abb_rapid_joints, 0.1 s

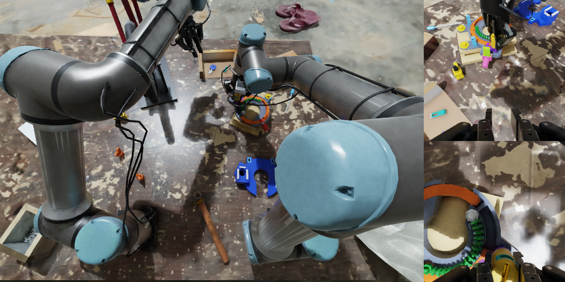R joints 95 -72 104 -122 -90 17, 553 -124 108, 0 0 -100, 21 98 0, 31. L joints 70 -45 46 -80 -118 -66, 701 54 218, -32 -38 -87, -76 66 0, 28. Camera 82 12 780, 36 -3 -93, -1 -100 2
T_ROB_R: MoveAbsJ [95.2,-71.9,103.6,-122.0,-90.2,17.3], vmax, fine, tool0;
T_ROB_R: g_MoveTo 30.9;
T_ROB_L: MoveAbsJ [69.8,-45.1,46.3,-80.2,-117.9,-66.5], vmax, fine, tool0;
T_ROB_L: g_MoveTo 28.5;

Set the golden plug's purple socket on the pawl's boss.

T_ROB_R: MoveAbsJ [95.2,-71.6,103.8,-122.5,-90.2,17.4], vmax, fine, tool0;
T_ROB_R: g_MoveTo 0.0;
T_ROB_L: g_MoveTo 29.0;
